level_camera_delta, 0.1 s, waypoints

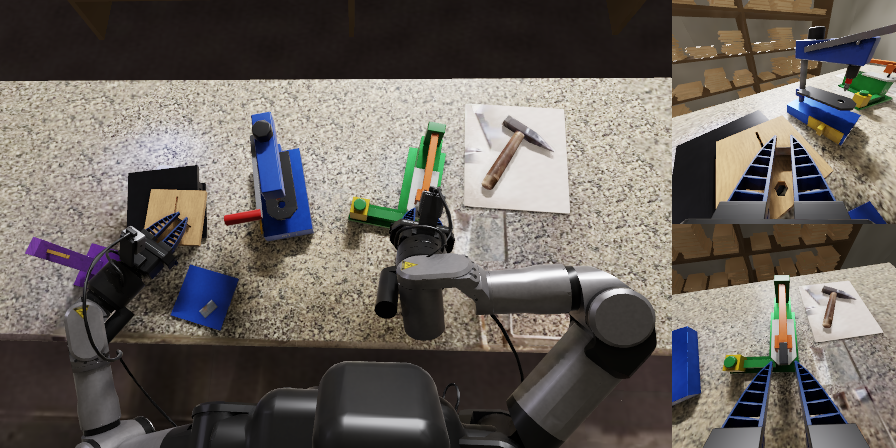R 144 900 282, 15 69 71, 98 1 -21, 31. L -395 948 293, 53 24 81, 84 0 -55, 19. Camera 1083, -4 96 28, 100 4 0

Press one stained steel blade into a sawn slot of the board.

R500500500501500499501 L499506500500500499499
